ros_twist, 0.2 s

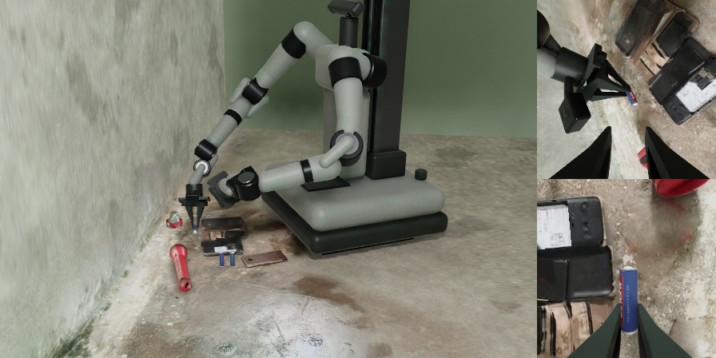R 485 -68 63, 10 43 -90, 97 -26 -2, 12. L 431 70 200, 0 -77 -64, -43 58 -69, 26. Camera 839 1715 882, -30 -89 -34, -95 32 0

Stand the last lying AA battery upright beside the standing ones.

right_twist: {linear: {x: -0.047, y: 0.075, z: 0.091}, angular: {x: 0.59, y: -0.09, z: 0.24}}
right_gripper: {position: 0.000}
left_twist: {linear: {x: 0.009, y: 0.002, z: 0.006}, angular: {x: 0.02, y: 0.00, z: 0.04}}
left_gripper: {position: 0.027}
